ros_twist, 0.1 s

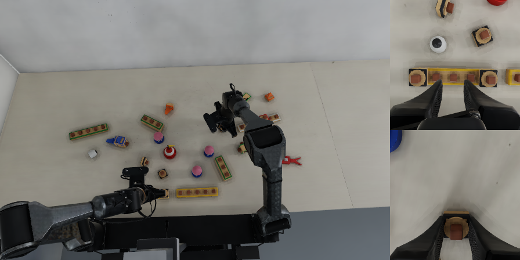R 403 -194 15, -2 5 -100, 93 38 0, 31. L 127 120 90, 26 0 -96, 0 -100 0, 28. Camera -40 -48 1013, 40 -3 -92, -5 -100 1

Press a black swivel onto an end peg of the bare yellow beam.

right_twist: {linear: {x: -0.059, y: 0.046, z: 0.116}, angular: {x: -0.02, y: 0.13, z: -0.12}}
right_gripper: {position: 0.000}
left_twist: {linear: {x: 0.000, y: 0.000, z: 0.000}, angular: {x: 0.00, y: 0.00, z: 0.00}}
left_gripper: {position: 0.028}
